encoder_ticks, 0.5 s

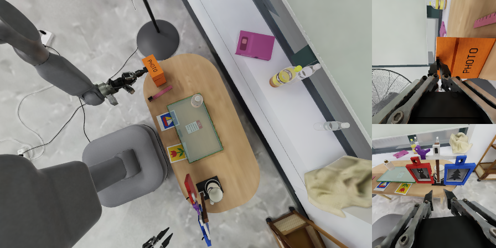R joints -147 45 40 116 33 25 9, 167 -343 213, 81 15 -57, 19 -98 0, 29. L joints 43 -32 78 -76 -16 17 -88, 326 455 143, 98 16 -11, -10 -3 -99, 8. Camera 411 54 841, 2 6 -100, 93 -37 0
378,2561,2504,3373,2421,2335,2146,29,2537,1686,2937,1180,1868,2243,1049,8

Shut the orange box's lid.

378,2561,2504,3373,2421,2335,2146,30,2675,1633,2748,1281,1965,2224,1049,0
